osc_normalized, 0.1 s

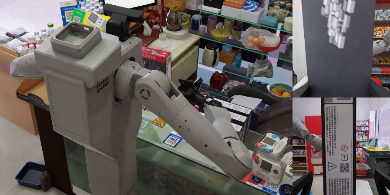R 376 -143 385, 2 95 31, 100 -1 -1, 86. L 372 69 395, 0 -95 31, -100 0 0, 54. Base. Head 0 55. Camera -1110 -826 1466, 71 41 -58, 50 -87 0

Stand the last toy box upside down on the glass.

[-0.010, 0.028, 0.007, 0.005, -0.004, -0.005, -0.94, 0.000, 0.000, 0.000, 0.000, 0.000, 0.000, 0.72, 0.000, 0.000, 0.000, 0.000, 0.000]
